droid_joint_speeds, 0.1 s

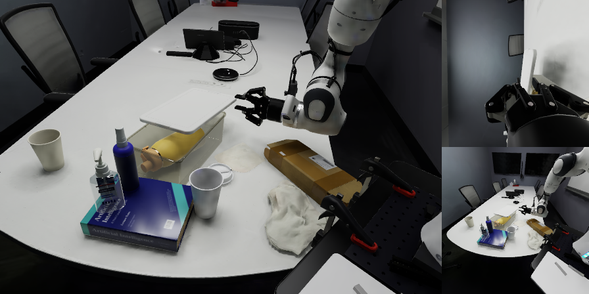R joints -24 62 -5 -103 133 100 102, 694 -168 148, 94 33 -4, -4 -2 -100, 39. Camera 79 543 610, 57 -59 -57, -70 -72 5

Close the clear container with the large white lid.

[-0.01, 0.02, 0.02, 0.02, 0.01, 0.01, 0.01, 0.54]
